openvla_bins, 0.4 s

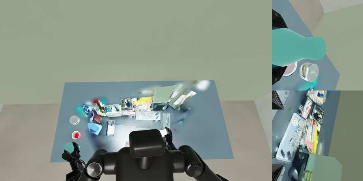R 191 329 1274, -33 -49 81, 92 -36 16, 103. L -560 471 1262, -55 -36 75, 75 -61 26, 63. Camera 1516, 0 -39 -92

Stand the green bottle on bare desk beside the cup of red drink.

128 128 128 128 128 128 255 72 103 138 127 116 103 56
